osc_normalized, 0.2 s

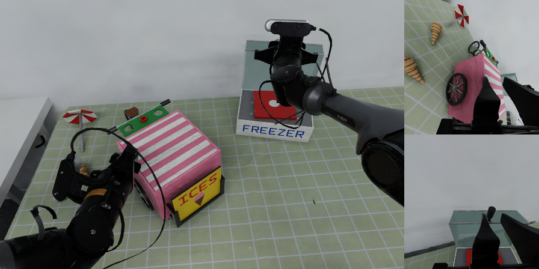R 634 -190 241, 97 -18 -17, -19 -98 -1, 36. L 326 179 174, 90 -1 -43, 37 -49 79, 34. Camera 17 9 606, 66 3 -75, 0 -100 -5

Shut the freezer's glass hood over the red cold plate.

[0.048, -0.010, -0.007, -0.014, -0.013, 0.002, 0.30, 0.000, 0.000, 0.000, 0.000, 0.000, 0.000, 0.32]
